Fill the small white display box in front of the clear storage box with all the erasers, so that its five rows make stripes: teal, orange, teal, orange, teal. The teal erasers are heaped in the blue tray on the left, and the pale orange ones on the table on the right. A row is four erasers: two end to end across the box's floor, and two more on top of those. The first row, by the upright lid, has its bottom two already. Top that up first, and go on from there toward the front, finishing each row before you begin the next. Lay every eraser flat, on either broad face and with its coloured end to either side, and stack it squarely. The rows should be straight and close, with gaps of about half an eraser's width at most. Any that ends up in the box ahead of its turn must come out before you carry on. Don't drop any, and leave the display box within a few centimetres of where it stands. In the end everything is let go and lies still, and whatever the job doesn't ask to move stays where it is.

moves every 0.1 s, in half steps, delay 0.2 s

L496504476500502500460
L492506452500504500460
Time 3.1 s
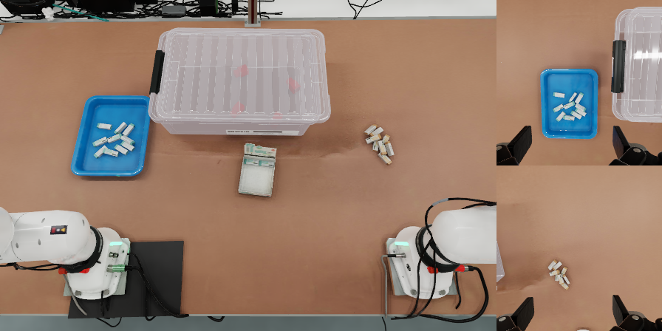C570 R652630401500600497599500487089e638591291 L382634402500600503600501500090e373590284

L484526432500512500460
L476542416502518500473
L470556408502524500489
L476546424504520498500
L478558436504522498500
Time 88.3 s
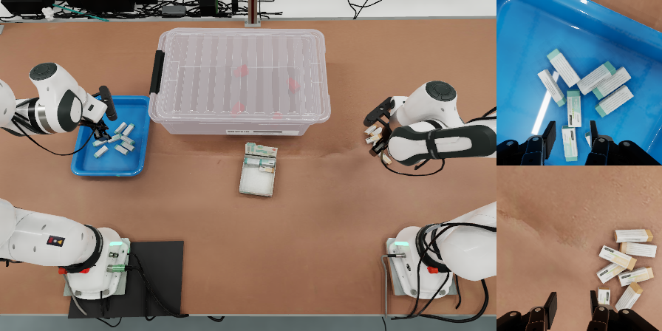C570 R609741354496600500577503564042e637589279 L365745373500600499539499408042e370593294

R576500532498528498500
R572502526496530498500
R564506522496530498500
R544504520496524498500
R536508520496524498500
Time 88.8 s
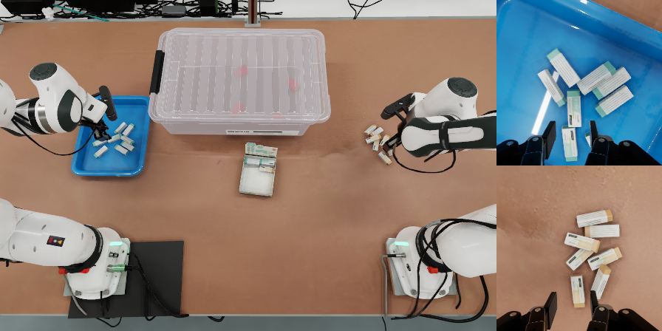C570 R622741357495600501586504551042e639589279 L365745373500600499539499408042e370593294

R532512520496524498500
R530512520496522498500
R530516522496522498500
R530518524496522496500
R530520526498524496500
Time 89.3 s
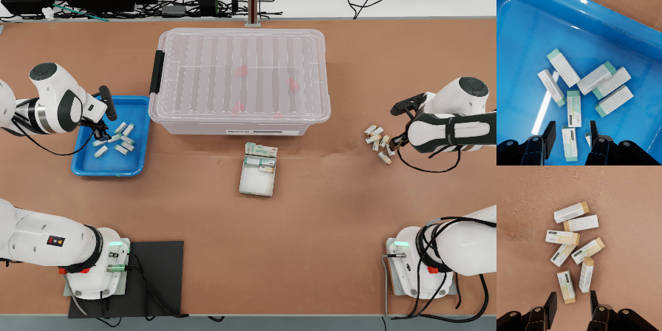C570 R627741357494600500592505539042e640589279 L365745373500600499539499408042e370593294

R524516528498518496500
R522520528498516496500
R520522528498514494500
R518522528498512494500
R518520526498508494500
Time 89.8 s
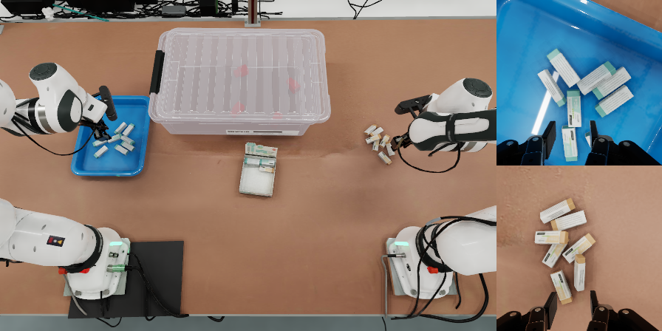C570 R629743357493600500595507529042e639590281 L365745373500600499539499408042e370593294

R516516526498506496500
R514512526498504496500
R512508526
R512508526
R512508524
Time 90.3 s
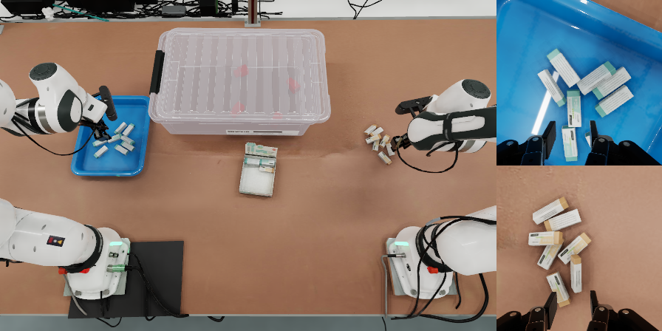C570 R630744357493600500597506525042e638590283 L365745373500600499539499408042e370593294

R510508522
R508508514
R502506508
hold
R496498498
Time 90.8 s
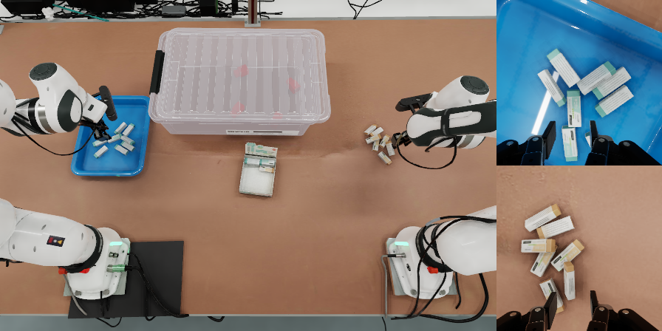C570 R632745361495600500597505525042e637590286 L365745373500600499539499408042e370593294

R496496496
R496494496
R498494496
R496494496
R496494496
R496494496
R498494496
R498494496
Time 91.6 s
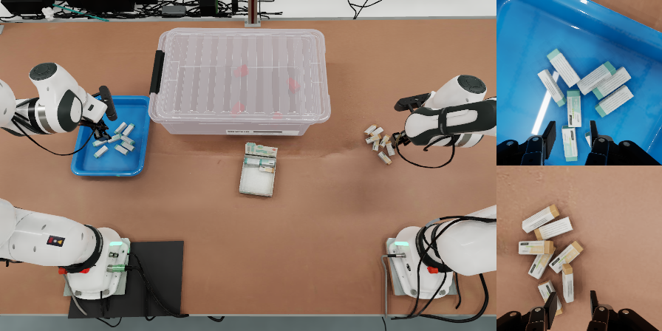C570 R632746361496600499597504525042e636591288 L365745373500600499539499408042e370593294

R498512496502500498500
R498526496
R498528496
R500538496500500496500
R504542500500500494500
R508546502500498492500
R508546504500498492500
R508546502500500492500
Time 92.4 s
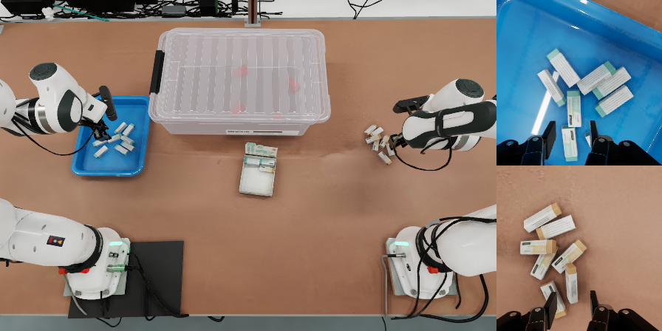C570 R631748360496600500597504523042e636591289 L365745373500600499539499408042e370593294

R506540502498500492500
R506540504498500494500
R504538504500500494500
R504534508
R506530508500498494500
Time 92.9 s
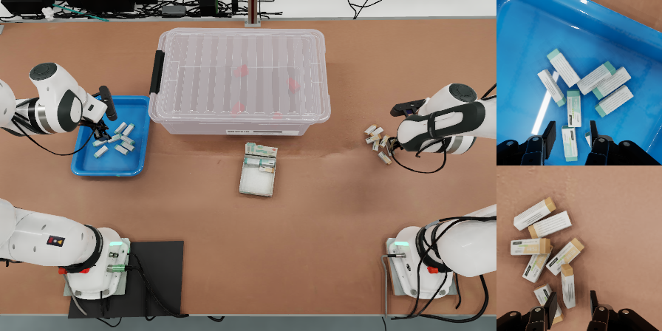C570 R631752360498600500598502522042e633592294 L365745373500600499539499408042e370593294

R506526506498496494500
R506522506
R504520508
R506520508
R506518508
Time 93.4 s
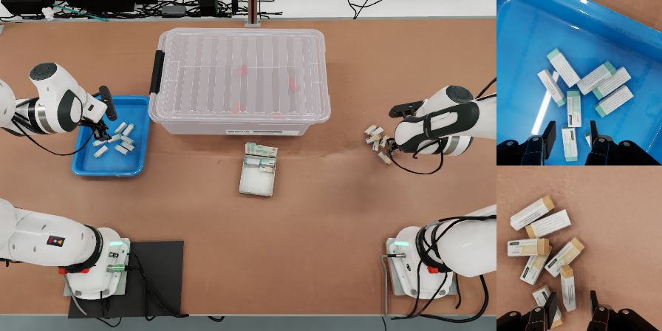C570 R631754360499600500598501521042e632593296 L365745373500600499539499408042e370593294

R506516508
R504510506
R502504504
hold
R500494498
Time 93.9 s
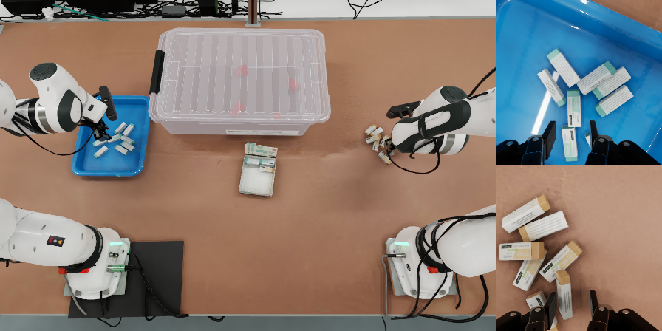C570 R632756361501600500597499522042e630594300 L365745373500600499539499408042e370593294

R500494498
R500494496
R500494496
R500494496
R500494496
R500494496
R500494496
R504492498502500504500
R510490498
R514490498
R514490498
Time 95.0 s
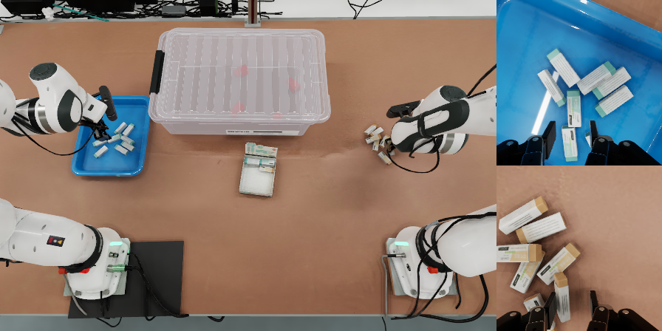C570 R632757361501600500597499522042e630595300 L365745373500600499539499408042e370593294

R514492498
R514492498
R516492498
R518492498
R510478496
